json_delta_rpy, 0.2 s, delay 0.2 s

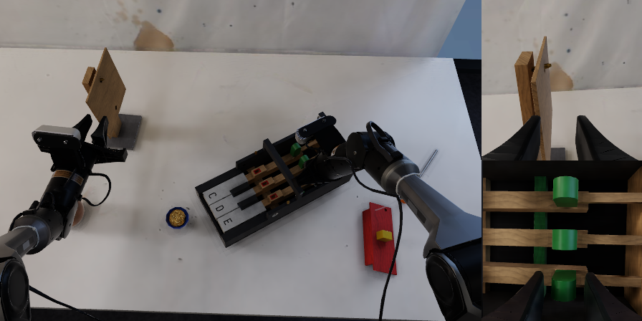R 372 -141 103, 26 24 -94, 51 -86 -7, 30. L 416 313 206, 98 -9 -16, -10 -99 -2, 27. Camera -7 6 875, 46 2 -89, 3 -100 0

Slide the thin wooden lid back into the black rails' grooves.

{"right": {"grip": 0.31}, "left": {"position": {"x": 1.6, "y": 5.0, "z": 1.8}, "rotation": {"roll": -0.6, "pitch": -0.8, "yaw": 0.4}}}
